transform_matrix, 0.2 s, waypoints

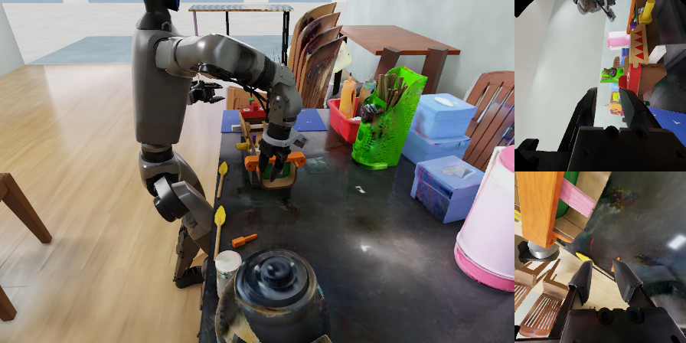R 140 -327 119, -16 10 -98, 32 -94 -14, 29. L 178 138 160, 47 -87 16, 10 -13 -99, 32. Camera -124 -886 519, 33 78 -54, 92 -39 0
right matrix: 0.934 0.317 -0.164 0.140 0.335 -0.937 0.096 -0.327 -0.124 -0.144 -0.982 0.119; gripper: 0.029
left matrix: -0.876 0.102 0.471 0.178 -0.481 -0.129 -0.867 0.138 -0.028 -0.986 0.163 0.160; gripper: 0.032

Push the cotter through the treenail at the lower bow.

right matrix: 0.958 0.188 -0.216 0.112 0.196 -0.981 0.014 -0.371 -0.209 -0.056 -0.976 0.079
left matrix: -0.804 0.300 0.514 0.157 -0.565 -0.115 -0.817 0.140 -0.186 -0.947 0.261 0.165
